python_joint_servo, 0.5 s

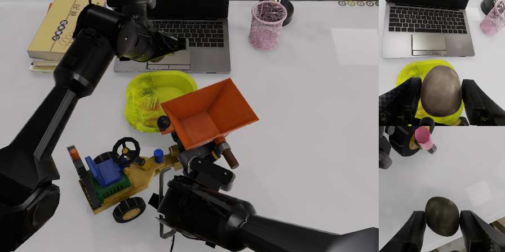R joints 51 101 -66 -18 52 94, 246 -56 57, 23 -10 -97, -46 -89 -2, 38. L joints -29 143 -152 6 67 -27, 552 23 188, 60 -24 -76, -17 -97 18, 44. Camera 6 -37 726, 56 -1 -83, -1 -100 0
right.servo_j([0.898, 1.768, -1.153, -0.317, 0.906, 1.644])
right.gripper.move(0.038)
left.servo_j([-0.501, 2.495, -2.652, 0.100, 1.161, -0.466])
left.gripper.move(0.044)

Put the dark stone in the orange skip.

right.gripper.move(0.000)
left.servo_j([-0.646, 2.491, -2.868, 0.037, 1.221, -0.518])
left.gripper.move(0.000)
